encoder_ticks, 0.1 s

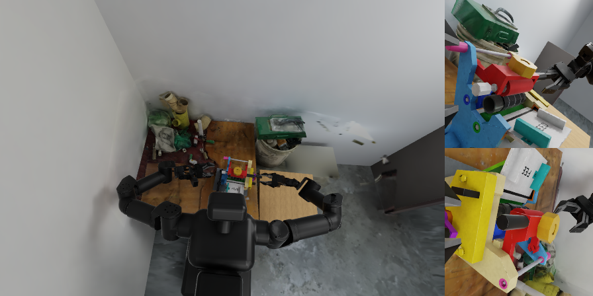R joints 98 -107 -50 -90 -44 -44 29, 367 -235 181, 20 89 -41, 96 -10 25, 35. L joints -52 70 -84 -106 -4 -30 -3, 381 96 226, 30 -91 -28, -57 6 -82, 63. Camera -85 14 1424, 47 2 -88, 9 -100 2
3158,832,1478,1030,1547,1543,2381,35,1451,2844,1095,838,1998,1711,2012,63

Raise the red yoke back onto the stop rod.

3142,874,1463,974,1677,1531,2266,36,1451,2844,1095,838,1998,1711,2012,64
